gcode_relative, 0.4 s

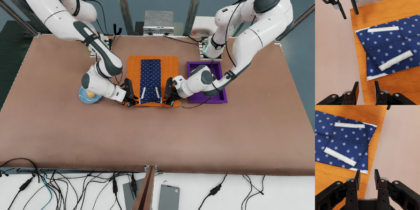R 542 -119 146, -6 53 -85, 96 25 9, 32. L 535 77 143, -2 -51 -86, -98 19 -9, 32. Camera 838 29 932, -32 -1 -95, -2 100 0

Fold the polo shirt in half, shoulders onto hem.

T1 G91 G1 X-0.3 Y-0.5 Z0.3 A0.1 B0.1 C0.2 S31.9
T2 G91 G1 X-0.4 Y0.4 Z0.4 A0.3 B-0.2 C0.1 S32.3
